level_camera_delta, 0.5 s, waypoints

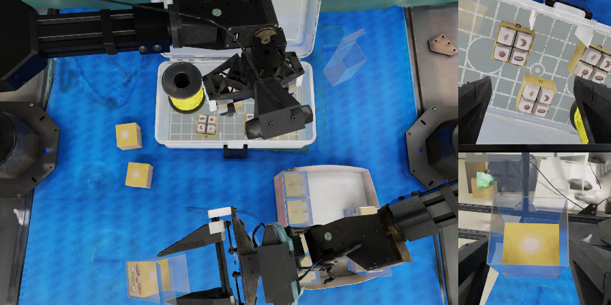R -74 448 -74, -99 -2 -16, -16 -3 99, 51. L 37 533 198, 0 99 -15, -95 -4 -30, 58. Camera 678, 0 98 20, 100 0 0

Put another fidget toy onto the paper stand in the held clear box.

R499505497500501500489 L520538492524534499499
